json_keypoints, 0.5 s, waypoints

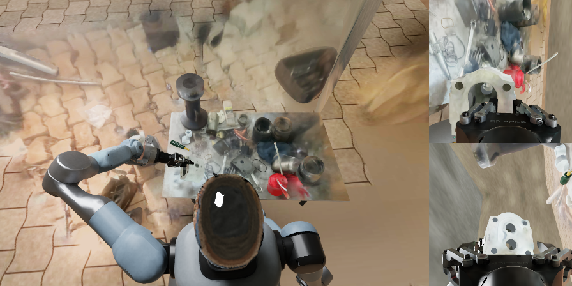R 408 34 196, 64 72 26, 2 32 -95, 104. L 451 112 259, -5 -85 -53, -2 -53 85, 24. Camera -104 27 1370, 51 -2 -86, -7 -100 -2
{"right": {"points": [330.6, -52.7, 165.0, 406.3, 14.0, 254.7, 408.9, 53.8, 137.6]}, "left": {"points": [456.1, 213.1, 323.4, 450.1, 100.0, 278.1, 451.1, 123.4, 240.9]}}

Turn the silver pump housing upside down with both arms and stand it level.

{"right": {"points": [331.9, -45.9, 161.8, 407.6, 19.6, 252.3, 409.9, 61.1, 135.9]}, "left": {"points": [462.0, 210.3, 331.1, 457.5, 100.1, 283.0, 457.8, 109.5, 265.4]}}
